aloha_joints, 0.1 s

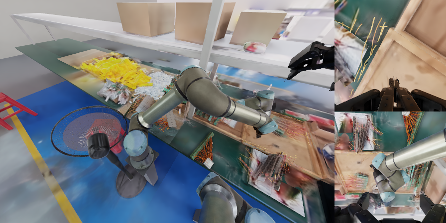R joints 77 -125 90 -85 -84 -11, 324 -189 559, 49 0 -87, 0 100 0, 87. L joints 40 -44 69 -130 -112 6, 548 -323 70, -14 -40 -91, 82 46 -33, 2. Camera -121 0 716, 57 38 -73, 55 -83 0
[0.699, -0.761, 1.211, -2.264, -1.951, 0.103, 0.03, 1.340, -2.186, 1.576, -1.480, -1.466, -0.190, 0.99]

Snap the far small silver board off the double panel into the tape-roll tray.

[0.693, -0.694, 1.162, -2.281, -1.950, 0.099, 0.00, 1.340, -2.186, 1.576, -1.480, -1.466, -0.190, 1.00]
